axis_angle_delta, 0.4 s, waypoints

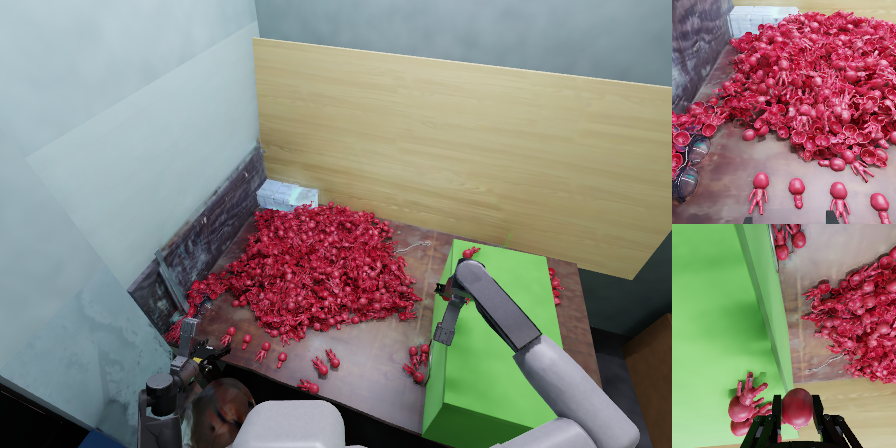R 480 -391 381, 42 -16 -89, 46 89 6, 27. L 463 320 177, 77 -22 -60, -27 -96 1, 70. Camera -57 -41 1235, 70 -3 -71, -5 -100 0

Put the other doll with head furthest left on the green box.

right position: -1.3 -6.4 4.7; rotation: 0.02 -0.23 0.97 4.3; gripper: 0.0
